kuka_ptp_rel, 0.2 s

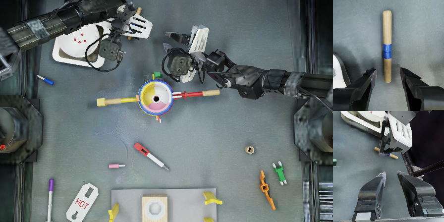R joints -23 19 33 27 -30 -58, 248 1 74, 54 73 -41, 77 -24 59, 23. L joints 40 27 2 1 60 147, 291 111 19, 1 -1 -100, -33 -94 0, 34. Camera 0 7 849, 7 0 -100, 0 -100 0

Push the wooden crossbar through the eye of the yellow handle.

R: GRIP(23.3)
L: PTP_REL {A1 -0.01, A2 -0.08, A3 -0.05, A4 0.00, A5 0.08, A6 -0.01}
L: GRIP(35.3)
